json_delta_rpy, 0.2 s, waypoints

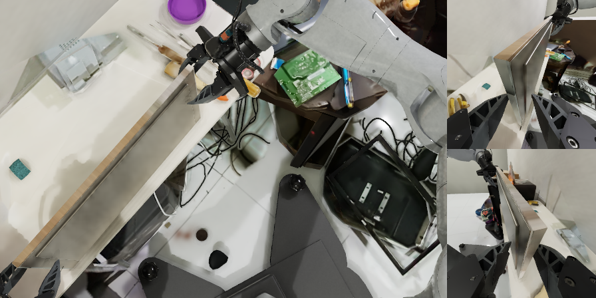R 485 -46 302, -7 84 -53, 99 11 5, 38. L 311 314 293, 63 -57 -53, -69 -72 -4, 39. Camera 163 42 1068, 24 -12 -96, -44 -90 0

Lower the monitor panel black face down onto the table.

{"right": {"position": {"x": -2.3, "y": 0.8, "z": -23.5}, "rotation": {"roll": 6.7, "pitch": 2.1, "yaw": -6.4}, "grip": 0.61}, "left": {"position": {"x": 1.7, "y": -5.2, "z": -18.5}, "rotation": {"roll": -2.9, "pitch": -1.3, "yaw": 7.1}, "grip": 0.63}}
